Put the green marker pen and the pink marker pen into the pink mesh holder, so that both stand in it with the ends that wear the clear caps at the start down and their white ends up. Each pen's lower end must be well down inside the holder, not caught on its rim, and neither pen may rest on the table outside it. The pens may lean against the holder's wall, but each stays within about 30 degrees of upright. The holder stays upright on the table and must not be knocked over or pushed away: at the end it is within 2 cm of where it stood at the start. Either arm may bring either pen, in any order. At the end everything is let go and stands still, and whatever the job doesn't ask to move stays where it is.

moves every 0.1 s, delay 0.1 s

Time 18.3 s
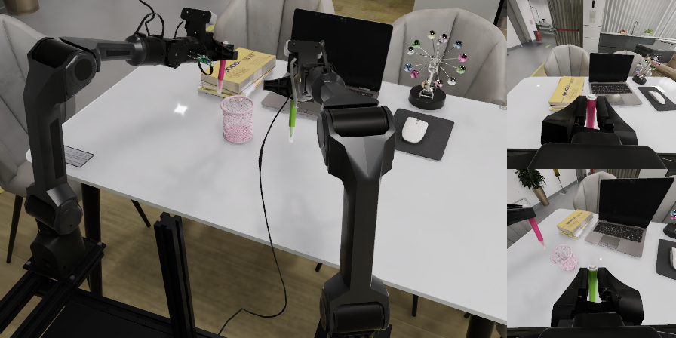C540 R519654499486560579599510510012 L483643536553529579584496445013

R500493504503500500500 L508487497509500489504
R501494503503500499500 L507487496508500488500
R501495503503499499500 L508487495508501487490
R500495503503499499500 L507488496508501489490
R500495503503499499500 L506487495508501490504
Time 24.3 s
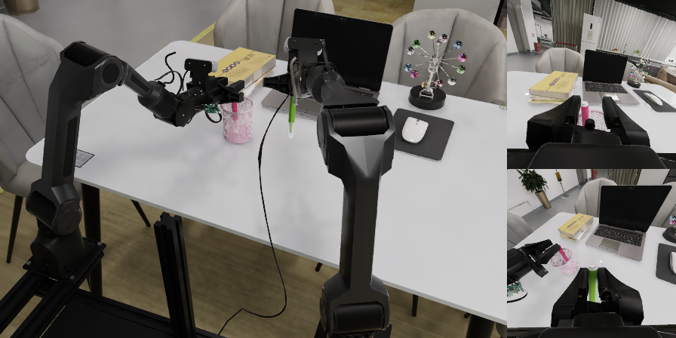C540 R519652502486556581599510510012 L486663530557514581582488444033

R477482529515498504500 L467492484486498514500
R475481527515497504500 L469498486488498513500
R473479527516497504500 L467502485487498513500
R471476527517497505500 L464503484486497513500
R473476523516498505500 L466504486487497512500
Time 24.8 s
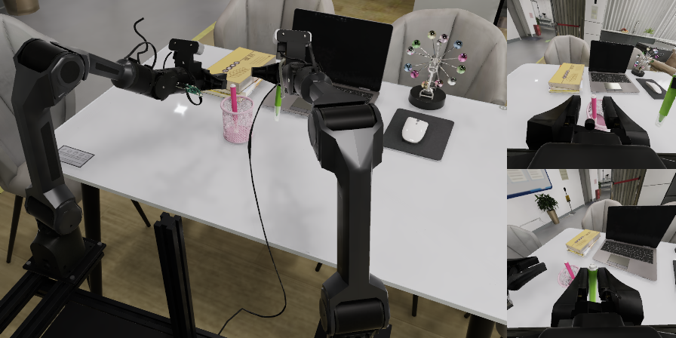C540 R511648513481541589598512515012 L474655524552534578584492447033

R472475521516497505500 L463506485487497513500
R470473520517497506500 L460507484485496512500
R472473517516497506500 L463507485486496511500
R476475512514497505500 L465508485486496510500
R480477507512498504500 L468507487488496509500
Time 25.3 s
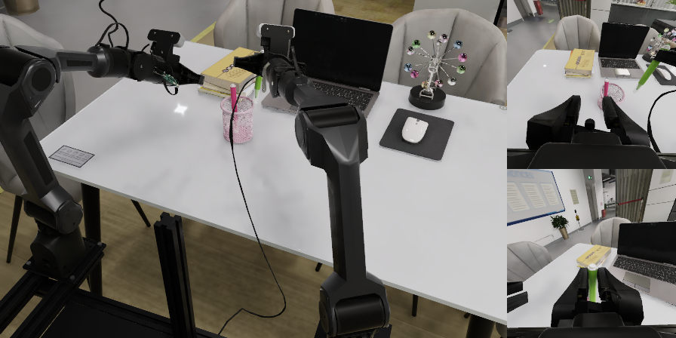C540 R500644523476523594596516521012 L461653518543552574587496452033

R483477504511498504500 L471507489489497509500
R487478503510498503500 L475508491490497508500
R489478502509498504500 L479509493491498507500
R492479500507499503500 L486510495492498505500
R492480499506499502500 L488510496493499505500
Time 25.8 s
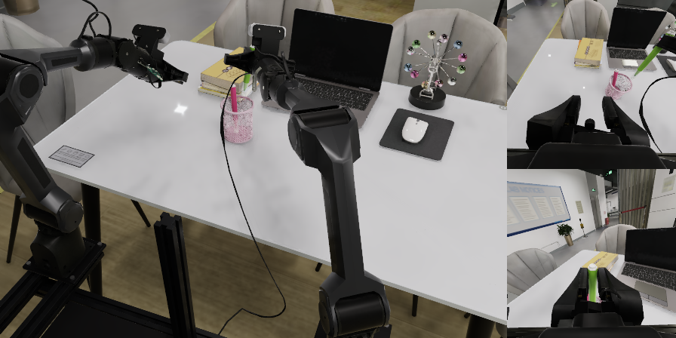C540 R495642526473514595595518524012 L451651514536562570590498456033

R493480498506499502500 L489510496493499504500
R493480498506499502500 L488510496493498504500
R493480498506499502500 L488511495493498504500
R493480498506499502500 L488511495493498504500
R493480498506499502500 L488511495493498504500
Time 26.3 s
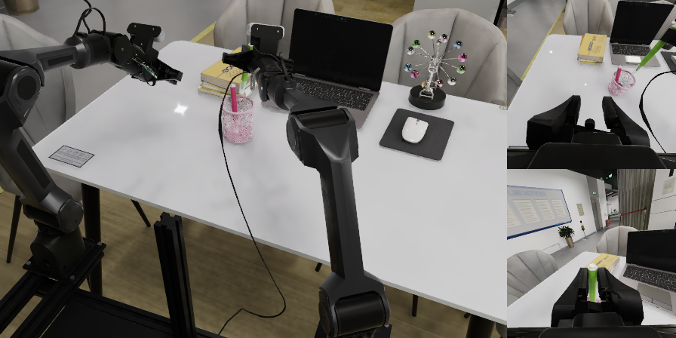C540 R494642527473512596595518525012 L448651513533565568590499457033

R494480497506499502500 L491511497493499504500
R495481497505499502500 L493511498494499503500
R496481496505499502500 L495512498495500503500
R496481496505499502500 L496512498495500503500
R497482496505499501500 L497513498495500503500
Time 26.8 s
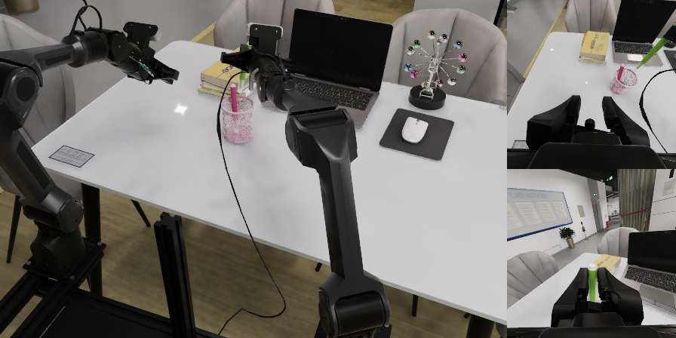C540 R493641527472510596595518526012 L446650513532567567591499458033

R497482496504499501500 L497513498495499502500
R496483496504499501500 L497513498495499502500
R496483496504499501500 L497513498495500502500
R496483496504499501500 L497513498495500502500
R496483496504499501500 L497513498495500502500
R496483496504499501500 L497513498495499502500
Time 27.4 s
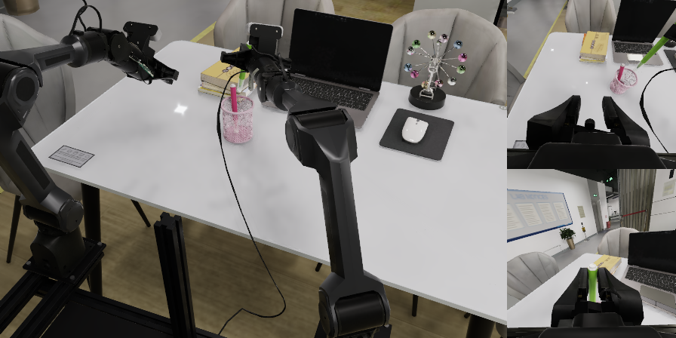C540 R493641527472509596595519526012 L446650513531567567591500458033

R496483496504499500500 L497513498494499502500
R496483496504499500500 L497513498494499502500
R497483496504499501500 L497513498495499502500
R498484496504499501500 L497513498495499502500
R498484497504500501500 L498513499495499502500
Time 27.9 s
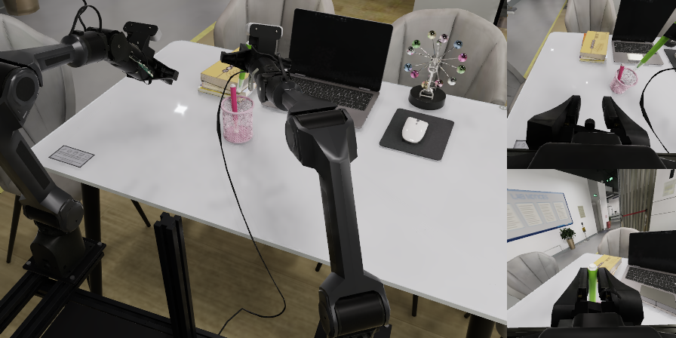C540 R493641527472509596595519526012 L446650512531567567591500458033

R498484497504500500500 L498513499495499502500
R498484496503500500500 L497513499495500502500
R498485497503500501500 L497513499495500502500
R498485497503499501500 L498513498495500502500
R499485497503499501500 L498513498495499502500
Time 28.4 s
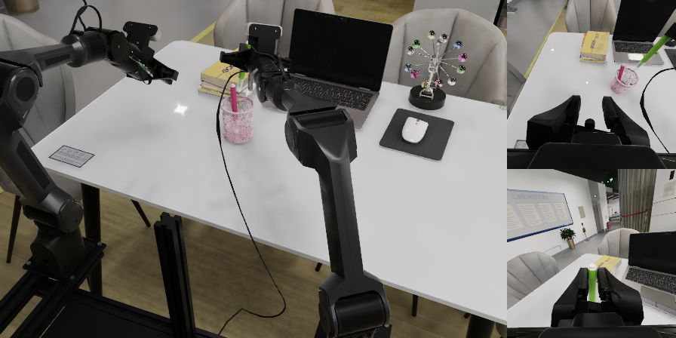C540 R493641527472509596595518526012 L446650512531567567591501458033

R498485496503499501500 L498513498494499501500
R498485496503500501500 L498513498495499501500
R498486496503500501500 L498513498495499502500
R498486496503500500500 L498513498495500502500
R499486497503500501500 L498513499495499502500
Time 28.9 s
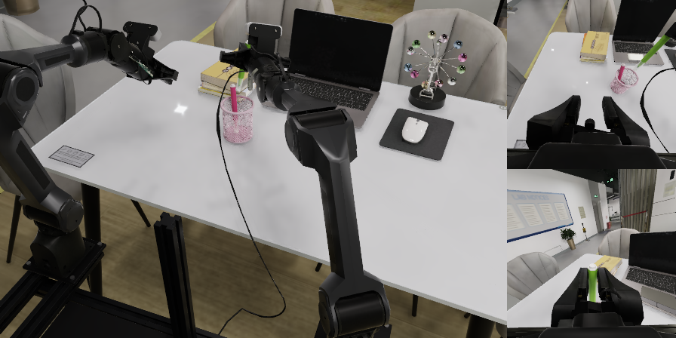C540 R492641527472509596595518526012 L446650512531567567591500458033

R499486497503500501500 L498513499495500502500
R499486496503500501500 L498513498495500502500
R498486496503499501500 L498513498495500502500
R499486497503499501500 L498513498495500502500
R499486496503500501500 L498513498495500502500
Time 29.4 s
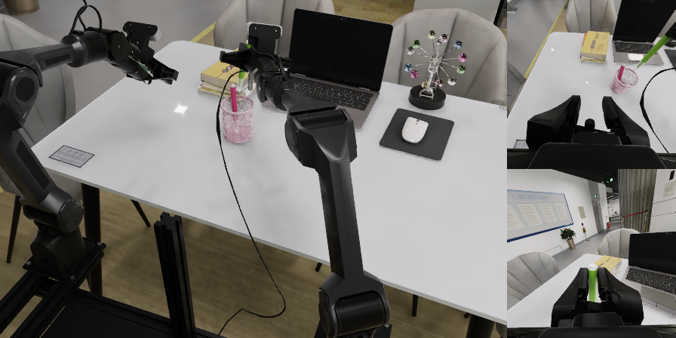C540 R492641527472509596595518526012 L446650512531567567591500458033

R498485496503500501500 L498513498495500502500
R498486496503500501500 L498513498495499502500
R498486497503500501500 L498513498495499502500
R499486497503500501500 L498512498495500501500
R499485496503499501500 L498512499495500501500
